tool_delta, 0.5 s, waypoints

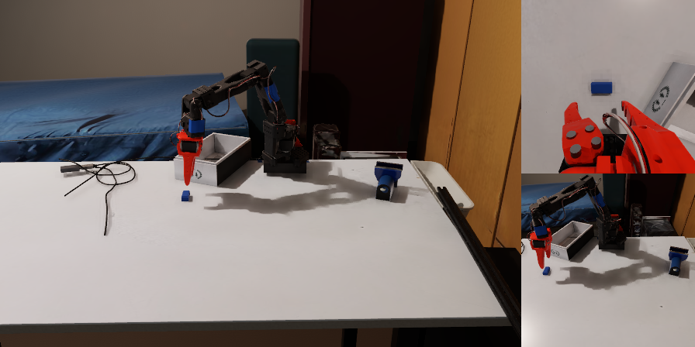R -151 444 1026, -7 100 -3, -1 3 100, 49. Camera 495, 0 40 92, 100 0 0

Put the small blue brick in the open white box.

R504500503500499500499
